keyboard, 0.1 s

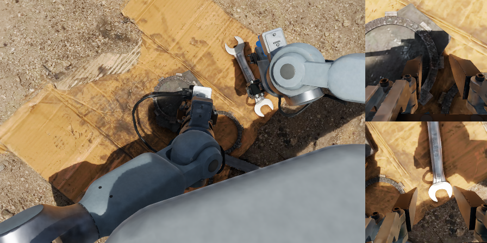R 184 1093 315, -5 99 16, 95 0 32, 45. L 38 1168 308, 4 81 59, 99 4 -12, 32. Camera 1208, 0 98 21, 100 0 0

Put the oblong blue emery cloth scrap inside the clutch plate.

L> a3 r10 s2
